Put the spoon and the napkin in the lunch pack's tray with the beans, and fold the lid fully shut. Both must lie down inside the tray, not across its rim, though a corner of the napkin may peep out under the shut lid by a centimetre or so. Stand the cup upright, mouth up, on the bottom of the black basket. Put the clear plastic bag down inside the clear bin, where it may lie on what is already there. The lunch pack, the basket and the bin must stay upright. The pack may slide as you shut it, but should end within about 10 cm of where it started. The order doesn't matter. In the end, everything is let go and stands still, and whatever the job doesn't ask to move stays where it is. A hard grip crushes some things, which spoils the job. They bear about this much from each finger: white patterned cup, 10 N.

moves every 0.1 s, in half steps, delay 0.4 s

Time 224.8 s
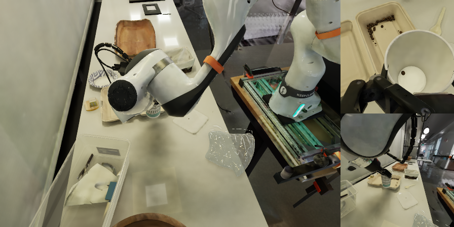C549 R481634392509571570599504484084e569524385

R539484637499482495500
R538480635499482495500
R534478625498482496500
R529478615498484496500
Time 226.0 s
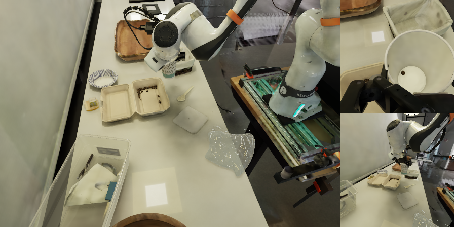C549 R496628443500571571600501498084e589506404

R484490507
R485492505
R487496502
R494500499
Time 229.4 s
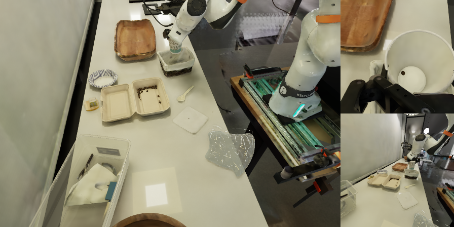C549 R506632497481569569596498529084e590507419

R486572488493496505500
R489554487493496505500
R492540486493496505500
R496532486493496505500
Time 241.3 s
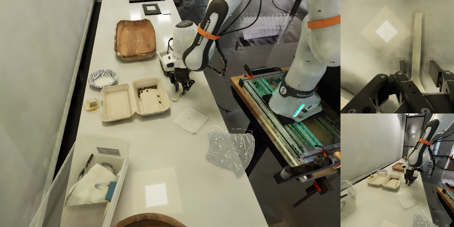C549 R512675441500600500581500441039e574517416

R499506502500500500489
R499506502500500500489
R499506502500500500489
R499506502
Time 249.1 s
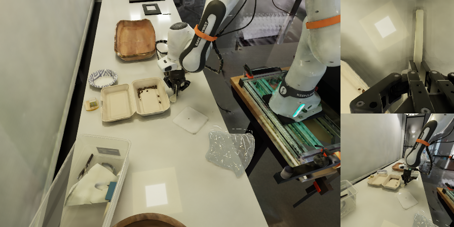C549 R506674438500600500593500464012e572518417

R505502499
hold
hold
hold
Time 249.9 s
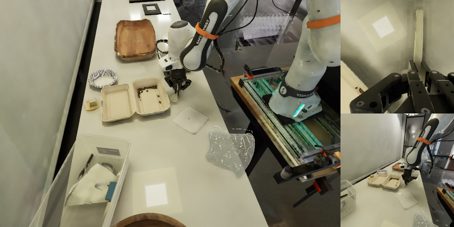C549 R508674438501600499593499464012e574517417

R497482501
R499454502
R500430500
R490408494500494500490
R476396489500488500490
R442420476500468500490
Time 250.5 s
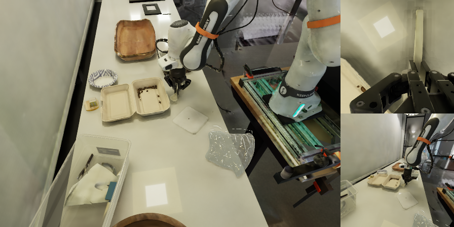C549 R507672438500600500593500464012e575516416

R409450466500448500490
R379482458501434498490
R360504455501428498490
R360534459499428497490
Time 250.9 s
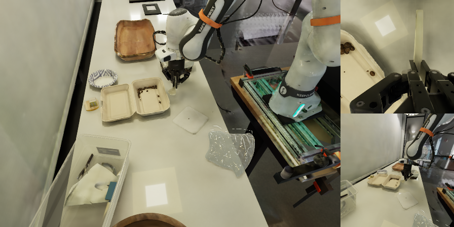C549 R504660437500600499595500468012e580512415

R363558466499430497490
R396592480500452496490
R424618491499472497490
R454614499498486496490
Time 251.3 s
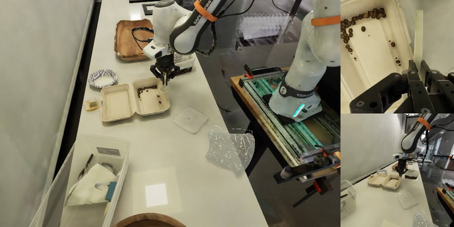C549 R490652430498600500600502497012e580512413

R466600504498490499490
R468570503499494502490
R471548502498494503490
R473530503498496503521
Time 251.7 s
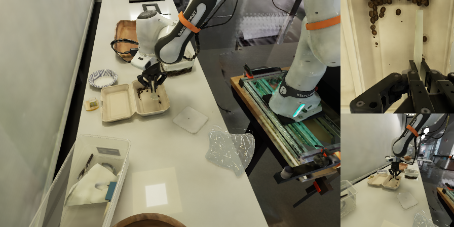C549 R478663426501600500598499520012e568522414

R476522502498496503521
R477518501498496503520
R478518502498496503510
R481518501
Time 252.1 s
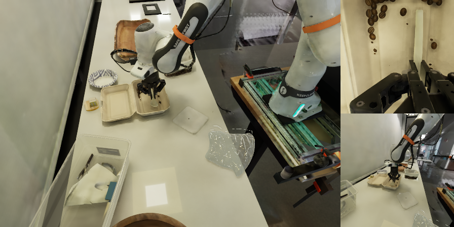C549 R477670427502600500598498521012e564527415

R483518502
R488516500
R493510501
R496502500
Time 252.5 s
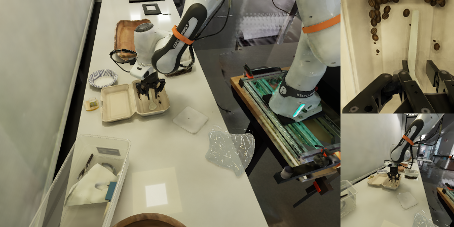C549 R476671427501600500598499522033e563528415

hold
R501494498
R503494499
R505496499
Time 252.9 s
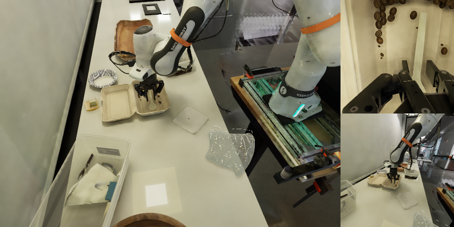C549 R474674427500600500597500523033e561530416

R504496500
R504496500
R504496500
R504496500
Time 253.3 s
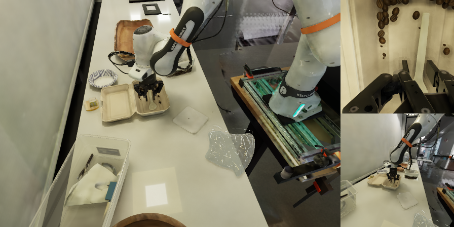C549 R473673427500600499597500523033e561530417

R504496500
R504496500
R505496499
R505496499
R505498499
R507498499
R507500499
R505500499
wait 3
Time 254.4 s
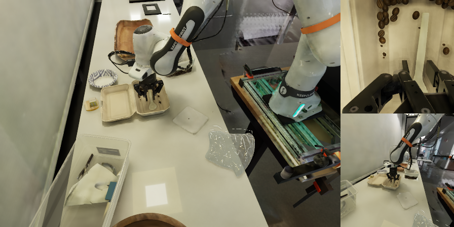C549 R474673427500600499597500523033e561530417

hold
R500492500
R500482500
R500456500
R500432500
R519414483500492500500
R538404466500484500500
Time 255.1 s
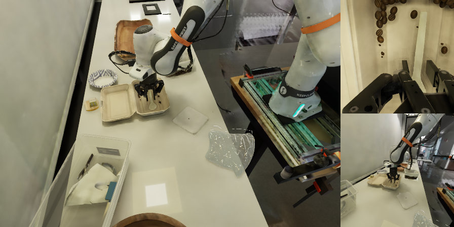C549 R474672427500600499597500523033e562529416

R575424430498468499500
R603448404499456497500
R622468387499448497500
R629478383500444500500
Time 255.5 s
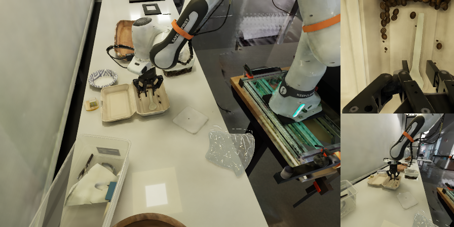C549 R474662426499600500597501526033e567523415

R626480383500442504500
R624480387500442504500
R613478399499446506500
R600476410499450506500
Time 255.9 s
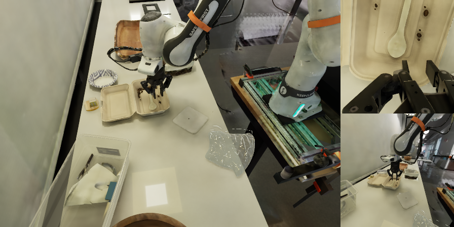C549 R487656412502600499590499544033e576515412

R572480435501462507500
R546482455501472507500
R519488479499484506500
R500492491499492506500
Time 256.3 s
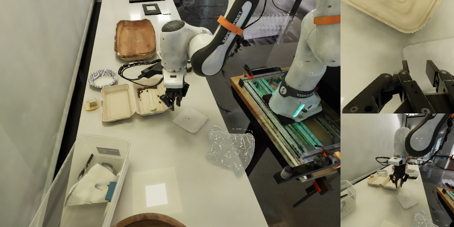C549 R505654394503600499574498568033e586508407

R489496499497496505500
R485498498497498505500
R485498498497498505500
R485498498
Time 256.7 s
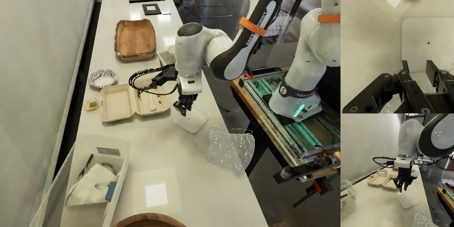C549 R515652387502600501564498577033e593504404

R488500498
R491500500
R496502500
hold
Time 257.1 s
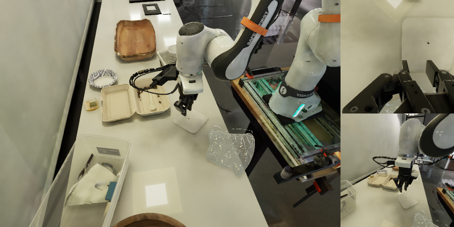C549 R514652387501600500563499578033e594504404

hold
R500502496
R500502496
R500502496
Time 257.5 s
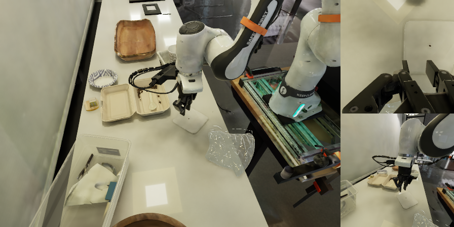C549 R513652387500600500562500578033e594504404

R500502496
R500502496
R500502496
hold
hold
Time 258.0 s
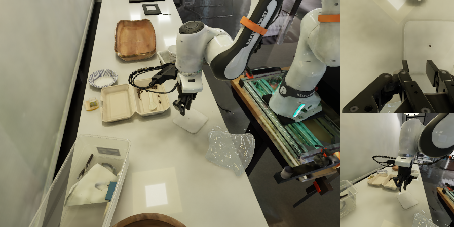C549 R513652387500600500563500578033e594504404

hold
hold
R498512499
R497524498
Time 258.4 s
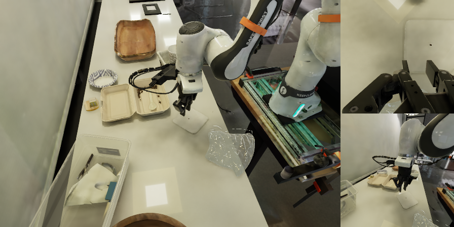C549 R514652387500600499563500578033e593504404

R496558495
R494588494
R493612496
R491624500
R488602500
R486576501
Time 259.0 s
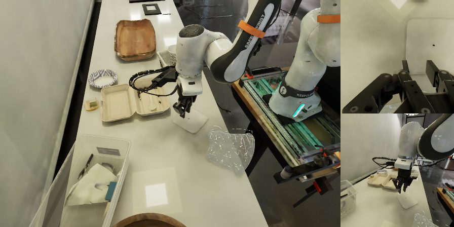C549 R513657386499600498562502578033e589507404

R483544502
R485522503506502501500
R486508504506502501468
R488502505506502501468
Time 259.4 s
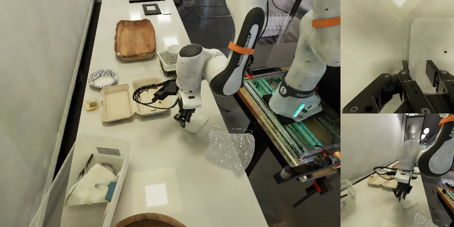C549 R515671385500600497562502578033e578513405

R490500506505502503471
R492502507506502501482
R493502508504502500492
R494502506504502500492
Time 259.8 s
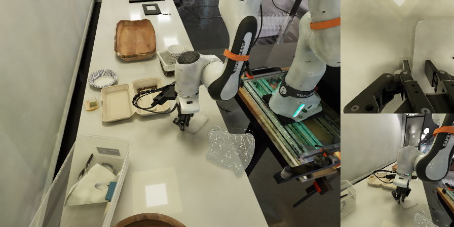C549 R514675385501600497562502578019e574516405

R495502504504502500492
R496502502
hold
hold
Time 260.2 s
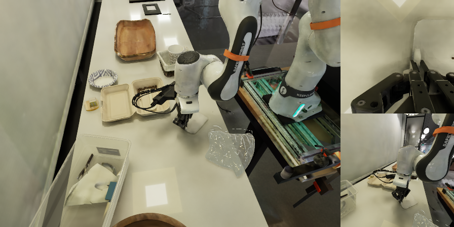C549 R513675385500600498563501578009e574516404

hold
R502488504
R502478504
R502444504
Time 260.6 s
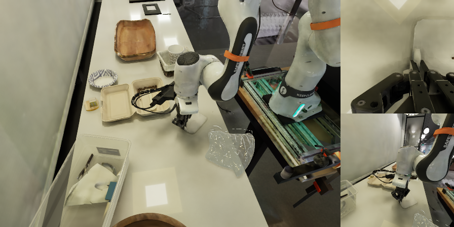C549 R512675385500600500563501577009e573516404

R503412502
R506370501
R511344501
R517328503
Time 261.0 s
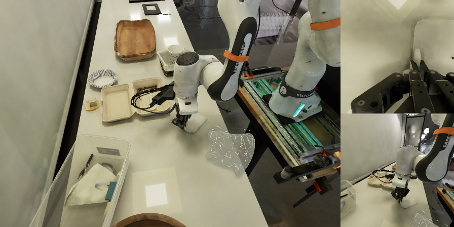C549 R512675385500600500563500577009e574516404

R525326505
R531340506
R534358505
R534394505496496500492
